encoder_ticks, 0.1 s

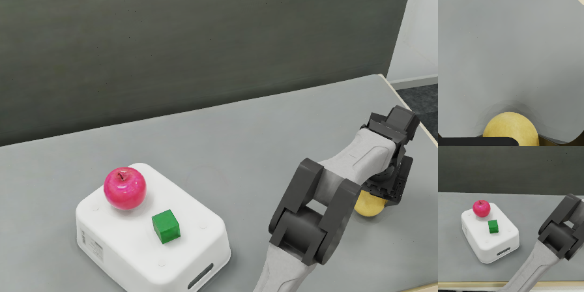R joints -73 134 115 -44 -6 -12, 159 -504 32, 23 -40 -89, -87 -50 0, 64. Camera -241 175 961, 56 -40 -73, -59 -81 0
1213,3578,3357,1551,1981,1914,64

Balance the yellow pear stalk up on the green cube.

1220,3552,3400,1512,1976,1912,58
